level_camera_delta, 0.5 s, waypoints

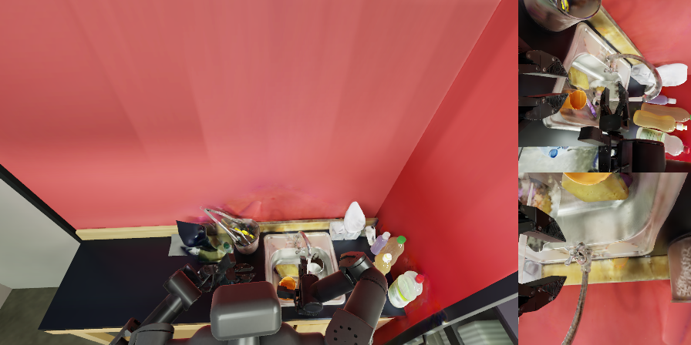R 176 1212 503, 6 35 94, 7 -94 34, 54. L -70 1113 416, 73 62 29, 37 0 -93, 26. Camera 1286, -2 73 68, 100 3 0

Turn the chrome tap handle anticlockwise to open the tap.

R510467453497498543499 L500500500500500500501
